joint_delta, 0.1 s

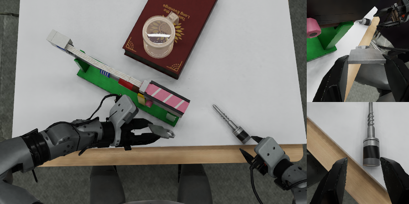R joints 23 -53 10 16 27 -16 38, 168 -259 51, 57 49 -66, 67 -74 3, 41. L joints -59 60 -90 -15 -92 10 -15, 208 -11 139, 5 -88 -48, -73 -36 58, 42. Camera 125 -11 952, 18 -1 -98, -4 -100 0

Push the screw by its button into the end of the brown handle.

R491491496523505517508501 L500500500500500501500458
